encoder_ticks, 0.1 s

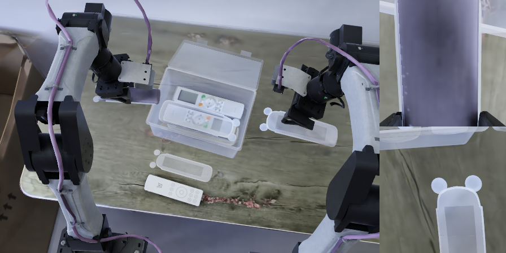R joints -2 109 95 -72 -21 -77, 375 -178 162, 6 36 -93, 97 -23 -2, 86. L joints 6 115 97 -77 17 93, 367 219 139, -4 -30 -95, -100 -5 6, 42. Camera -13 15 949, 36 5 -93, 13 -99 0
2029,3293,3125,1232,1809,1167,86,2112,3352,3154,1173,2240,3110,42

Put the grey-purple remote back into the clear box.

1892,3332,3197,1132,1773,969,86,1985,3311,3128,1216,2250,3025,27
